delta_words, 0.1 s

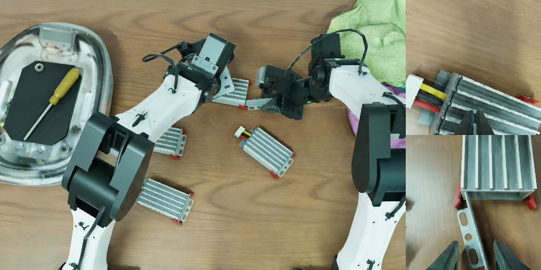R 157 884 395, -63 77 12, 17 -1 99, 27. L 35 859 431, 20 86 46, 91 -34 23, 3. Camera 906, 1 94 33, 100 -1 0

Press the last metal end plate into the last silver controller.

R right 8 down 5 near 6 tipnear 1 cw 1 close 1 L left 2 down 10 near 2 tipnear 2 tipleft 1 open 1
